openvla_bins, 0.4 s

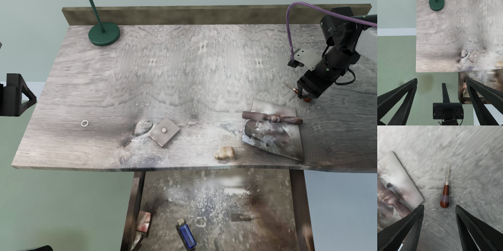R 344 -105 752, -8 37 93, 72 -62 30, 55. L -333 -48 472, 6 2 100, 100 2 -6, 90. Camera 672, -5 -50 -86

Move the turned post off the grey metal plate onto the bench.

93 148 120 115 110 79 161 128 128 128 128 128 128 255
